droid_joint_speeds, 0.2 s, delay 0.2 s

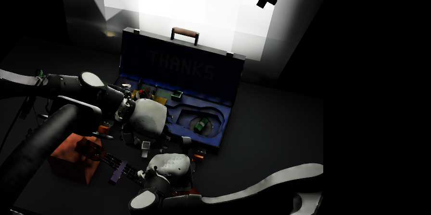R joints -38 -83 30 -97 -90 39, 291 -71 46, 5 44 -90, 100 -7 2, 81, tips -45 -126 68, -44 -17 76, -30 -74 2, -42 -74 -12, -52 -71 -29. L joints 39 -78 86 93 -35 -4, 416 25 36, -19 -3 -98, 26 -97 -2, 20, tips 12 -92 76, 12 -45 78, 18 -73 14, 36 -72 6, 55 -70 -2. Camera -148 -204 938, 60 20 -77, 31 -95 0

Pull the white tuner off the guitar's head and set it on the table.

[0.00, 0.00, 0.00, 0.00, 0.00, 0.00, 0.31, 0.000, 0.000, 0.000, 0.000, 0.000, 0.000, 0.000, 0.000, 0.000, 0.000, 0.000, 0.000, 0.000, 0.000, 0.000, 0.05, -0.05, 0.06, -0.07, -0.01, 0.09, 0.96, 0.000, 0.000, 0.000, 0.000, 0.000, 0.000, 0.000, 0.000, 0.000, 0.000, 0.000, 0.000, 0.000, 0.000, 0.000]
